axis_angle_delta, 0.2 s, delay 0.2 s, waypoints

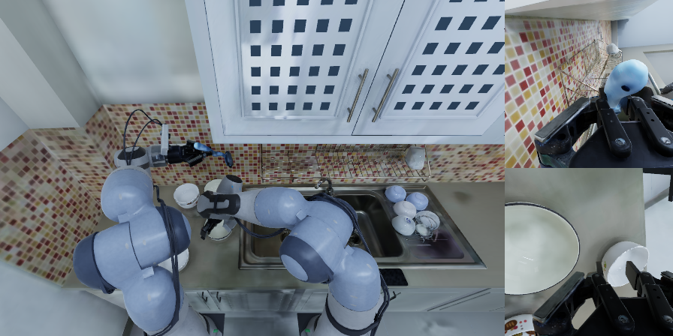R 361 249 147, -26 44 -86, -84 34 43, 38. L 573 208 479, 24 -96 -10, -97 -23 -10, 24. Camera -103 11 1077, 69 1 -72, 0 -100 -2

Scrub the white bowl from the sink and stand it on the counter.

right position: -1.4 -6.7 1.9; rotation: 0.59 0.19 -0.78 7.4; gripper: 3.8
left position: -0.3 -0.5 0.0; rotation: -0.27 -0.95 0.14 12.4; gripper: 0.0
